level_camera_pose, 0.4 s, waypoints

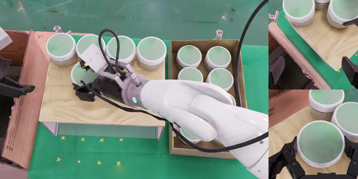R -137 737 356, -59 65 48, 63 0 77, 84. L -288 673 321, 34 88 32, 70 0 -72, 96. Camera 969, 0 92 39, 100 0 0
R466684339441565548563500577084 L428668330534588532570500428096

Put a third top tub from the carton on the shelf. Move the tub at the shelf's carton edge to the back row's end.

R465684339441565548563500577096
